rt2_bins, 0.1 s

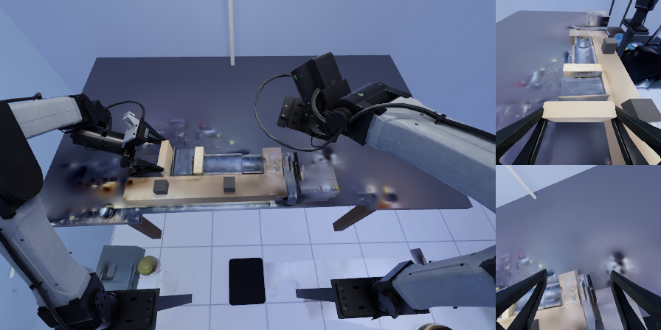R 389 -155 177, 63 -4 -77, -26 -95 -17, 91. L 367 225 72, -2 -85 -52, -100 1 2, 89. Camera 26 12 612, 48 -4 -87, -5 -100 2

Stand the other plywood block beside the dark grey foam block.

0 128 128 128 128 128 128 17 125 125 127 128 129 128 130
